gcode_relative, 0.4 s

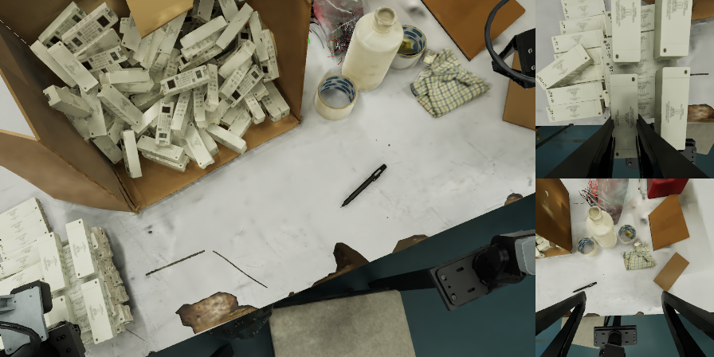R 269 -357 304, 47 -2 -88, -2 -100 1, 98. L 172 411 126, 33 0 -94, -1 -100 -1, 27. Camera 100 106 754, 29 -12 -95, -37 -93 0

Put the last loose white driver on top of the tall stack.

T2 G91 G1 X0.0 Y0.1 Z0.4 A0.0 B0.0 C0.0 S15.7
